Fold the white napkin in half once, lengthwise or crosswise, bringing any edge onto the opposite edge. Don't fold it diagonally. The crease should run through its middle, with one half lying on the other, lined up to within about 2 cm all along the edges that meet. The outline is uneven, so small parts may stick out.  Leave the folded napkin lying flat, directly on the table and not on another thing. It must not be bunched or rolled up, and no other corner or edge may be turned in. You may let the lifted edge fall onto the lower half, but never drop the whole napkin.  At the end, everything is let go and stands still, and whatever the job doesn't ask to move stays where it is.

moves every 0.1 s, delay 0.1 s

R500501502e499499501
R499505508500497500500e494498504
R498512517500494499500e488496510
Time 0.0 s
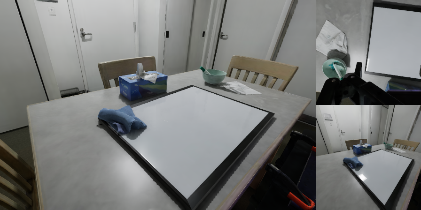C527 R601470401502600510433508426089e647410284

R498520528501490499500e480493517
R498530539501487498500e472492525
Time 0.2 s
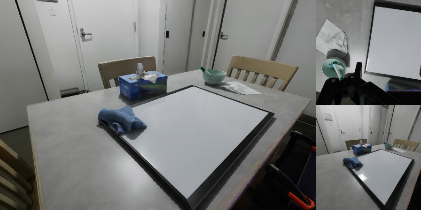C527 R601471402502599510436509424089e646410286

R499539548501483498500e466491533
R501548555500481498500e462492542
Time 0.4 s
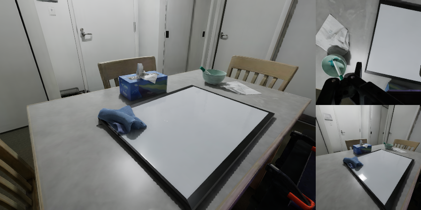C527 R601475408503599511441510420089e643409289

R505557560500478498500e461494550
R511565563499477498500e463497557
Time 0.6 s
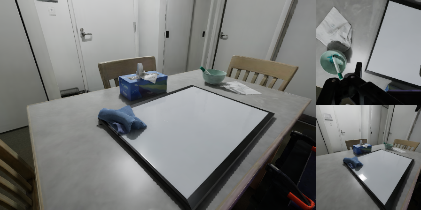C527 R602483415503599512449512415089e638408294

R516572564499476498500e466502564
R522578564499475499500e470506569
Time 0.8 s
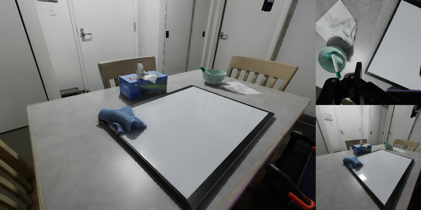C527 R604493424503599512459512410089e633407302

R527582562500474499500e476512573
R531584559500475500500e483517575
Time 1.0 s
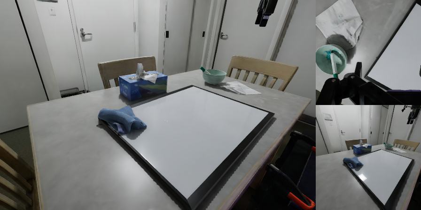C527 R608505432503599512470512405089e629408311

R535585554500476500500e490522574
R537585547500477501500e496526572
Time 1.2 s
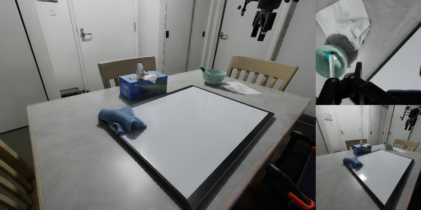C527 R614518439502599512483512402089e627410321

R538583541501478501500e503529568
R537579534502480501500e508530562
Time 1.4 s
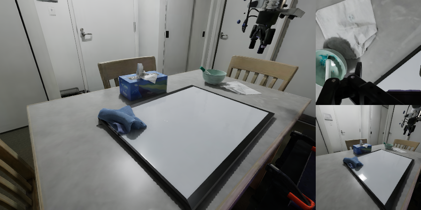C527 R621531444502599512494512401089e627413331

R534572527502482502500e511530555
R529563521502484502500e513529546
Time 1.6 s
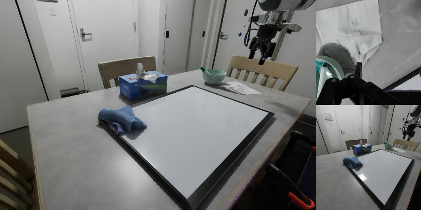C527 R627544448501599512503512401089e628417339

R524552517502487502500e513526538
R518539515502490502500e511521529
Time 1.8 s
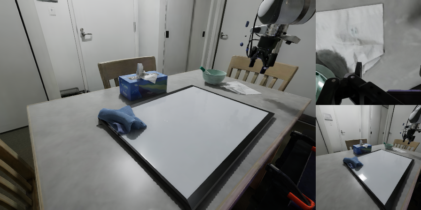C527 R633554449500599512511512401089e629421346

R510525513502493502500e508515519
R503511511502495502500e505509511
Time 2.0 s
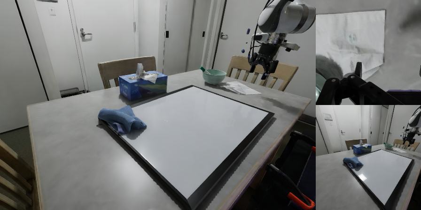C527 R636561450499599512515512402089e631424350

R498502510502497502500
R496497509502498502500
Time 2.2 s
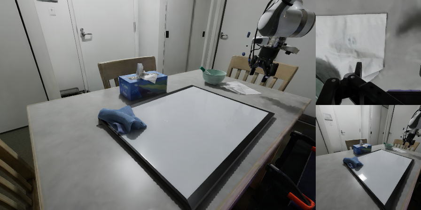C527 R637563450499599512517512402089e632426352

R497496508
R498497507
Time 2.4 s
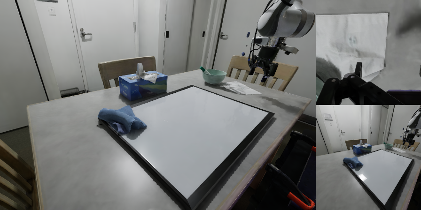C527 R637563451499599512518512402089e632426352

R498497506
R498498506
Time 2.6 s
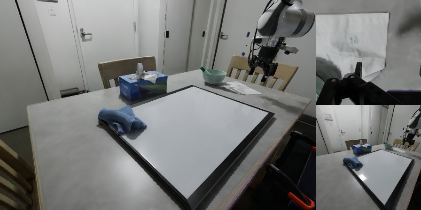C527 R637563451498599512518512402089e632426352

R498498506
R498498506
R498498506
R498498506
R499498505
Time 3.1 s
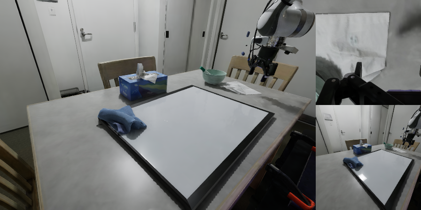C527 R637563451498599513518513402089e632426352

R500499503
hold
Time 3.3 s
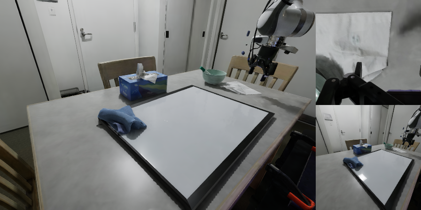C527 R636562452497599513518514403089e632426352

hold
hold
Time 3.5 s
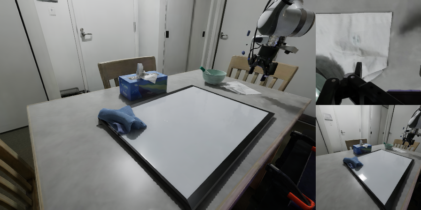C527 R637562452497599513518514403089e632426352

hold
R500516502500500500460
R501528503500500500460
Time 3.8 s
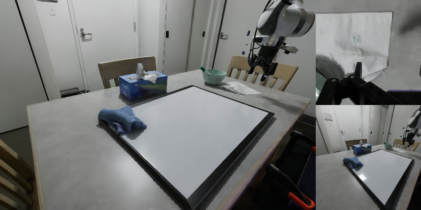C527 R636562452497599514518514403087e632426353

R502534503500500500460
R502536504500500500460
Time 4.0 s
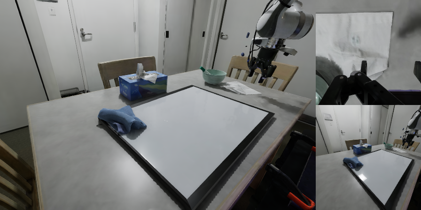C527 R636566452497599514518514403070e632428354

R501531504500500500466
R501525504500500500476
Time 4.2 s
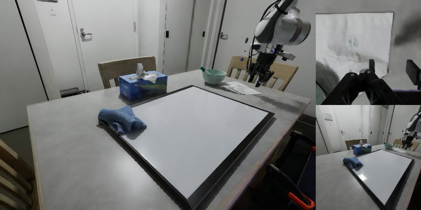C527 R637571452497599514518514403049e633430357

R500520504500500500487
R500515504
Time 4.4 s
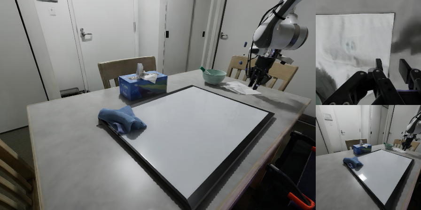C527 R637575453497599513518514403032e633433359

R500512503
R500510503
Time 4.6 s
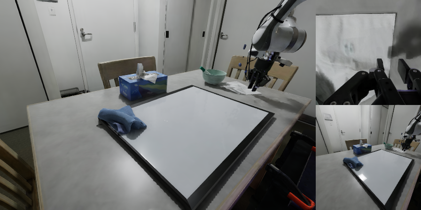C527 R637578453497599513518514403030e633434361

R500509502
R500509501
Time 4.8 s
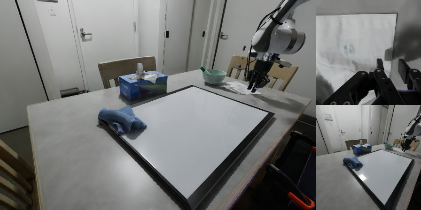C527 R637579453497599513518514403030e633435362

R500509501
R500507501
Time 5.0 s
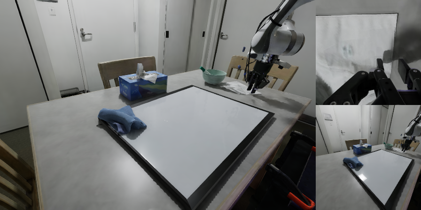C527 R637581453497599513518514403030e633436362

R500504501
R500501501
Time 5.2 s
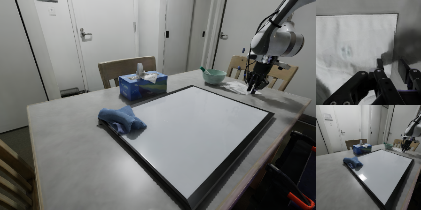C527 R637582453497599513518514403030e633437363

R499500501
hold
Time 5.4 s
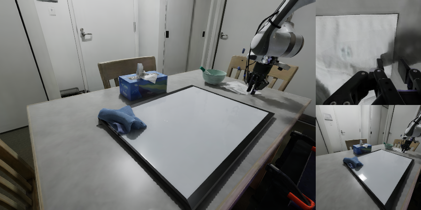C527 R637582453497599513518514403030e633437363

hold
R500499501500500500470
R500500501500500500470
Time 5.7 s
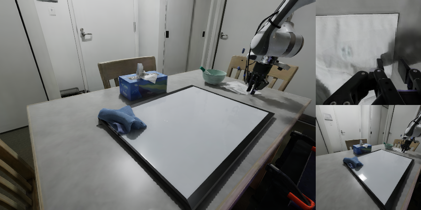C527 R637582453497599514518514403029e633437363

R500500500500500500473
R500500500500500500484
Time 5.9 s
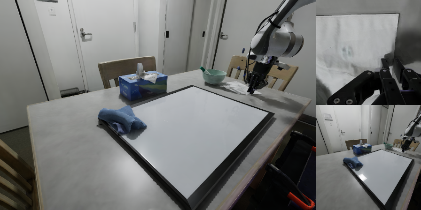C527 R637582453497599514518514403013e633437363

R500500500500500500492
R500500500500500500492
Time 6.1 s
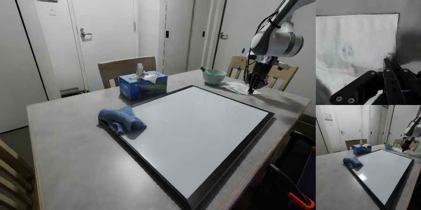C527 R637582453497599514518514403008e633437363

R500500500500500500492
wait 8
R503496485
R506493471
R506492468
R507488456
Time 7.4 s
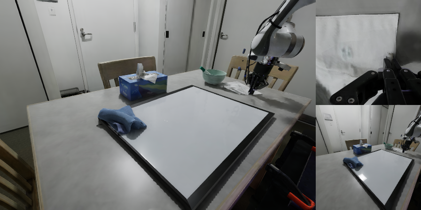C527 R638583452497599514518514403008e634437363

R507485449
R505484454
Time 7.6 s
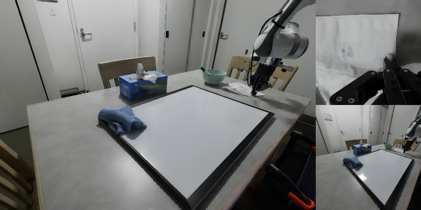C527 R639583448497599514518514403008e634435361

R502475470
R498467489
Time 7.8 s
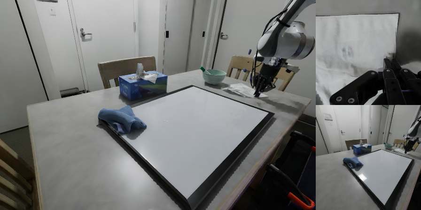C527 R640582442497599514518514403008e635432359

R494455505
R492447512
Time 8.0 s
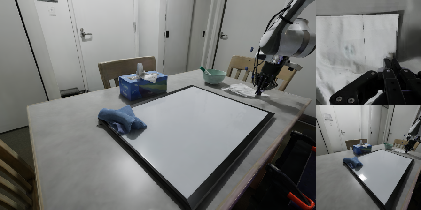C527 R640578443497599515518515403008e635430357

R491439517496500499492
R491435520494500499492
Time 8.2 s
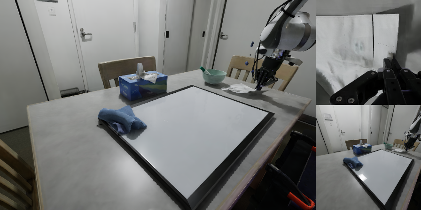C527 R640572445496599515519516403008e635427354

R491445526489501497492
R494457530485501495492
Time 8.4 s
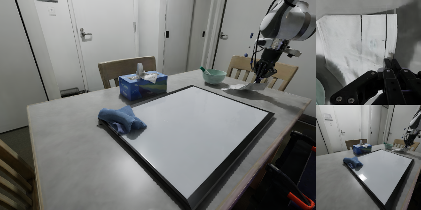C527 R637563450495599513520514403008e634425351

R498474526486502494492
R499491532485502493492
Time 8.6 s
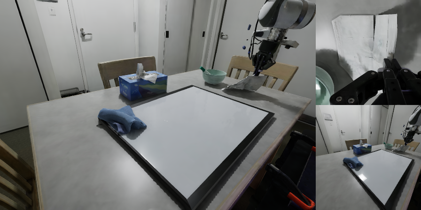C527 R635555454495600507520508402008e633425351

R500506538484502492492
R501512536485502492492
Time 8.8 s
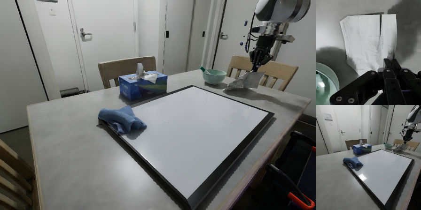C527 R634552457496600501521502402008e632427354

R501519541485502492492
R501522543485502492492
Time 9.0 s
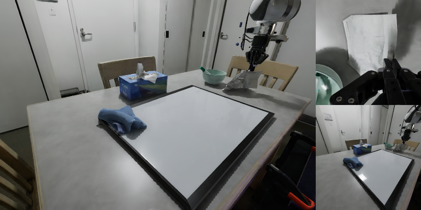C527 R633554462496600494521494402008e632433360

R503519538488502492492
R504519537490502491492
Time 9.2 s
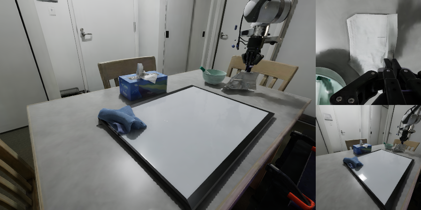C527 R632556467497599487521488403008e631441366

R505518532491502491492
R505514528492502491492
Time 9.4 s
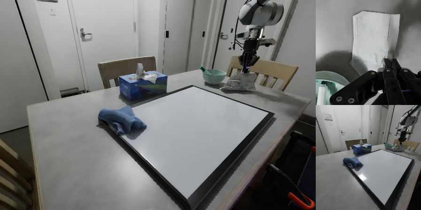C527 R631559472497598482522483404008e631449372

R506511524494502491492
R506509521498503492492
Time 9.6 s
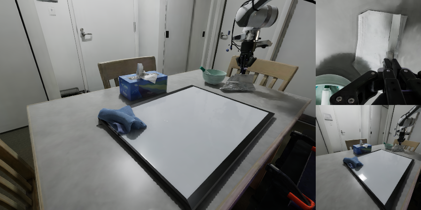C527 R630562475497598479522480405008e631457375

R507508517501503492492
R507505513502503493492
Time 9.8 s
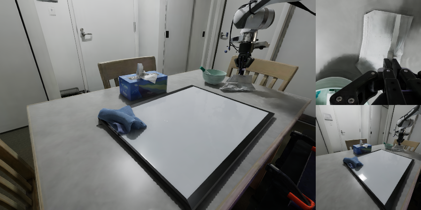C527 R630564478498598478522479405008e630463378

R507503510502502493492
R506502510503502493492
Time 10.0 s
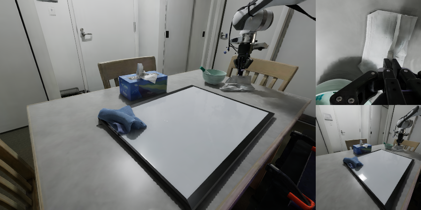C527 R630565480498598479521480404008e630465378

R506503511503502493492
R505504510503502494492
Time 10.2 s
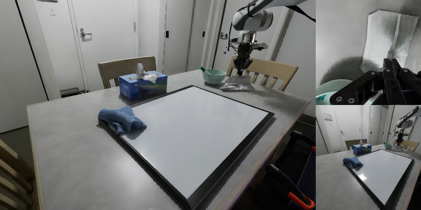C527 R630565481498598480521481404008e630466379

R506503507502502494492
R506502505502502494492
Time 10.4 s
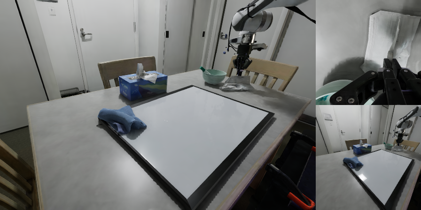C527 R630566482498598482521483404008e630467379

R506500503501502494492
R506500502501502494492
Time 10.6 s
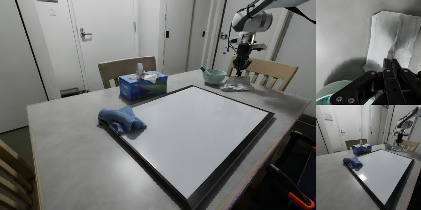C527 R630566483498598483521483404008e630467379

R506500501500502494492
R506500500500502494492
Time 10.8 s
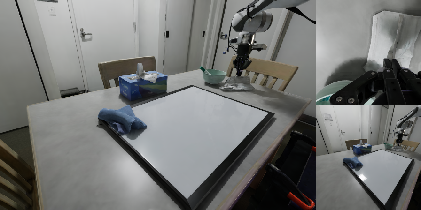C527 R630566483498598483521484404008e630467379

R506500500500502494492
R506499500500502494492
R506499500500502494492
R506499500500502494492
R506499500500502494492
R506499500500502494492
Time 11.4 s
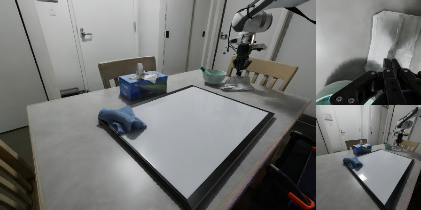C527 R630566483498598483521484404008e630467379

R506499500500502494492
R504499500500502495492
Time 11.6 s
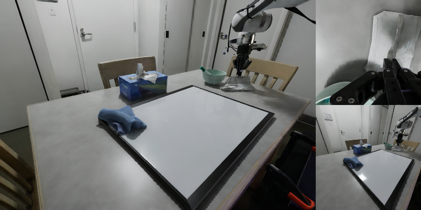C527 R631566483499599483520483403008e630467379

R502499500500501497492
R502499500
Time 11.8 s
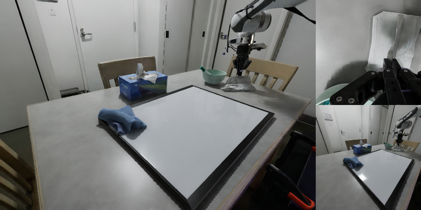C527 R631566483501599483519483403008e629467379

R503499500
R503499500
